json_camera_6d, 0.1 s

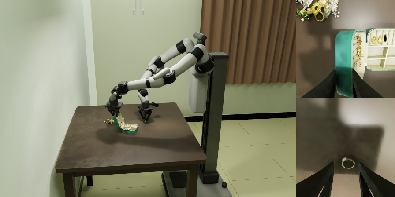R -21 147 1962, 0 94 35, 59 29 -76, 35. L -218 112 1795, 4 85 53, 97 8 -21, 20. Camera 831, 0 -94 -34
{"right": {"position": [-0.021, 0.147, 1.962], "rotation": [0.810, -0.204, 0.549, 0.586, 0.290, -0.757], "gripper": 0.035}, "left": {"position": [-0.218, 0.112, 1.795], "rotation": [0.222, -0.524, 0.823, 0.974, 0.084, -0.209], "gripper": 0.020}}

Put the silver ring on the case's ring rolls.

{"right": {"position": [-0.017, 0.154, 1.964], "rotation": [0.812, -0.205, 0.546, 0.583, 0.284, -0.761], "gripper": 0.035}, "left": {"position": [-0.218, 0.112, 1.795], "rotation": [0.221, -0.523, 0.823, 0.975, 0.083, -0.208], "gripper": 0.018}}
